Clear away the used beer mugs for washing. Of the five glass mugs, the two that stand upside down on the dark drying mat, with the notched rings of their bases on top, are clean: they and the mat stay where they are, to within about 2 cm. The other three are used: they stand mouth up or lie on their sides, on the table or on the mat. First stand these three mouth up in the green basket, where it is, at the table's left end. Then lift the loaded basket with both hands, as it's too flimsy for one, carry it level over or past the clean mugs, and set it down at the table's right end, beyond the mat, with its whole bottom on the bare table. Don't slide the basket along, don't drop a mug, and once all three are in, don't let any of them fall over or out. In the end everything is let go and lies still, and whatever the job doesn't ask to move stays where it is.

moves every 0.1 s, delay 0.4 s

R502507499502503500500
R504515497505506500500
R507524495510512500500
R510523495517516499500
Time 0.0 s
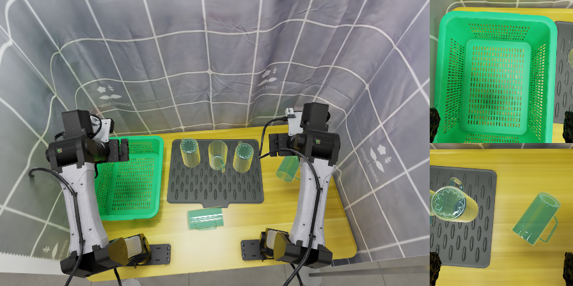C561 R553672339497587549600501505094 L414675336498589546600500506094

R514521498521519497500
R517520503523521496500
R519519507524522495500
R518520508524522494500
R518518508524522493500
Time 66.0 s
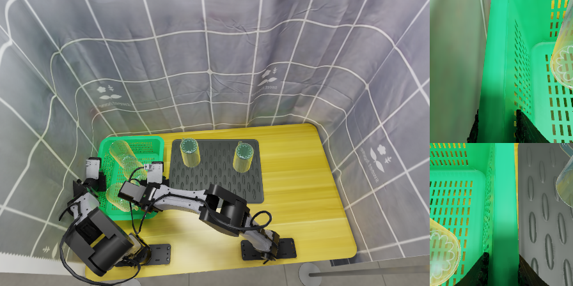C561 R441728334496570572600504501019 L379728340485566574598518504025

R509466505505498496490 L507471508505504504490
R507469506505498497490 L505473509505504504490
R507469506506498497490 L505472510506504505490
R507468507506499497490 L504471510506504505490
R506470507506499497490 L503473510506504505490
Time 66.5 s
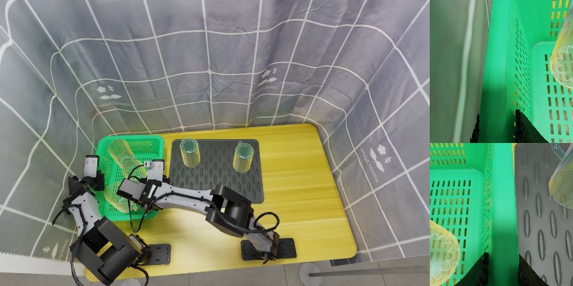C561 R442723332496572569600505501019 L381721338484569571598518505024

R504476506506498498490 L501478509506504505490
R503485504505498498490 L500486507505503505490
R501492501503498498490 L499493505503503505490
R500496500 L498497504502503506490
R500497500 L498498504501503506490
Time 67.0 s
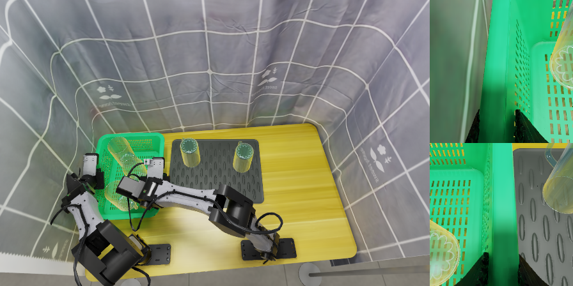C561 R443718333496571570600504501019 L382717339485568572598517506024

R500497501 L497498503501503506490
R500498501 L497498503501503506490
L497499502501503506490
L497499501500502505490
L496500501500502505490
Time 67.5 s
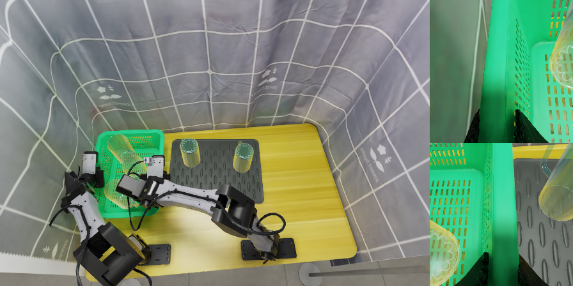C561 R444716334497569572600504501019 L382715339485566574599516506024

L496501500499502505490
L497501500499502505490
L497501500499501505490
L497501500499501505490
L497502499499501504490
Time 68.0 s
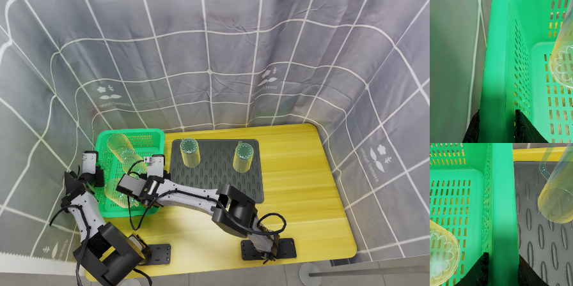C561 R444715334497569572600504501019 L383714340485565575599516505024

R500501498 L497502499499502504490
R500501498 L498502499499502504490
R500501498 L498502499499502504490
R500501498 L498502499498502504490
R500501498 L498501499498502504490
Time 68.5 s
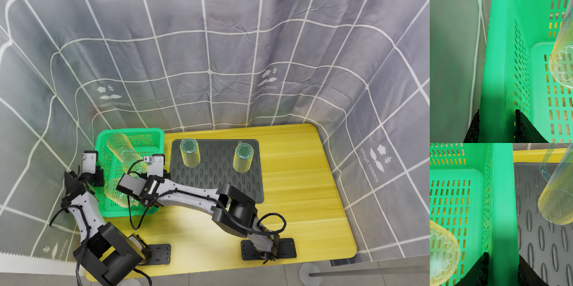C561 R444715335497569573600504501019 L383714340485564575598517505024

R500501498 L498501499498502504490
R502495498 L500495499498502504490
R505488498 L503488499498502504490
R509474497 L507474499498502504490
R514461497 L512461498498502504490
R518446497 L515446498499501504490
R520440497 L518441496498500503490
R524440495 L521443494497499501490
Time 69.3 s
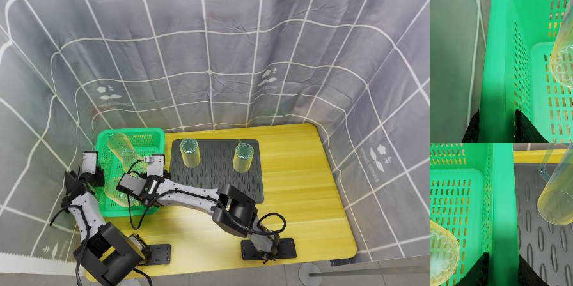C561 R445715335497569573600503502019 L383714340486564576598517504024

R526444493498499498490 L523448492496499499490
R531452491497499498490 L528458490494498498490
R534459490497499497490 L532466488494497497490
R540470489496498497490 L538478487493497497490
R542478488496498497490 L540485486493497497490
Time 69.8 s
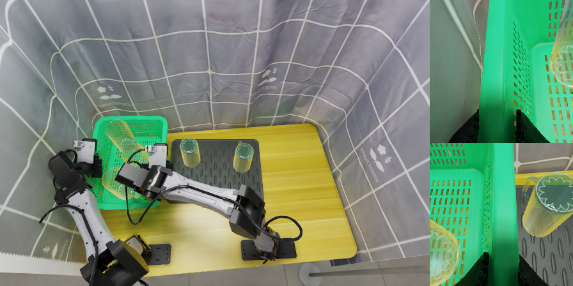C561 R450695336497567574600505500020 L389693343485560579598522501025

R539485488496498498490 L537490486493496498490
R538495488496498500490 L537498486492496499490
R538501489495498500490 L536504486491496499490
R536506489495498501490 L534508486491496500490
R533507490495498501490 L531509486491495501490
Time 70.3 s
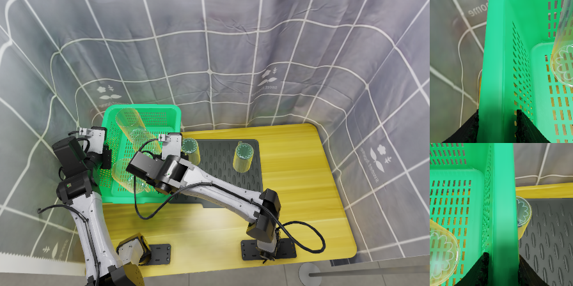C561 R466679335500566575600503497020 L404677344489559580598521498026

R532510491494499502490 L530510486491494501490
R531510492494499502490 L529511486491494502490
R530512491494499502490 L528513486490494502490
R530514491493499502490 L527514486489494503490
R528516491493499502490 L526517487488494503490
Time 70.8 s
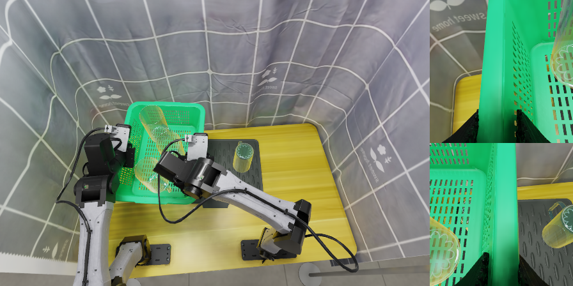C561 R485675332504565576600501494020 L424674344494558581598520493026

R528518492492499502490 L526520488487494503490
R527520492491499502490 L525523488486494503490
R527521491490499502490 L524524488486494504490
R526521491490499502490 L523524487486494504490
R525522491490499503490 L523525487485494505490
